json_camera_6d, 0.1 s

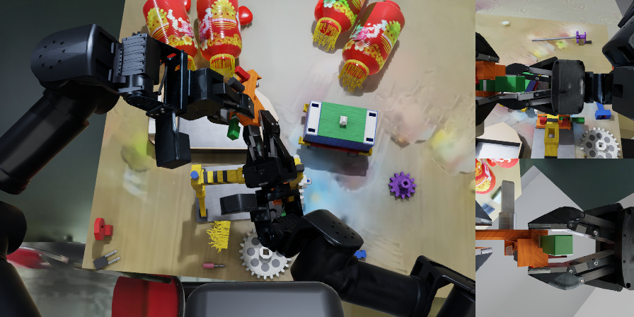R 39 -71 879, -20 -97 11, 74 -22 -63, 24. L 2 -79 819, 67 22 71, -74 22 63, 36. Camera 1162, 0 -24 -97
{"right": {"position": [0.039, -0.071, 0.879], "rotation": [-0.639, 0.040, -0.768, 0.743, -0.223, -0.631], "gripper": 0.024}, "left": {"position": [0.002, -0.079, 0.819], "rotation": [0.019, 0.950, -0.313, -0.743, 0.222, 0.631], "gripper": 0.036}}

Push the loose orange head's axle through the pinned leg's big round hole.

{"right": {"position": [0.041, -0.061, 0.878], "rotation": [-0.639, 0.040, -0.768, 0.743, -0.223, -0.631], "gripper": 0.025}, "left": {"position": [0.002, -0.079, 0.819], "rotation": [0.019, 0.950, -0.313, -0.743, 0.222, 0.631], "gripper": 0.000}}
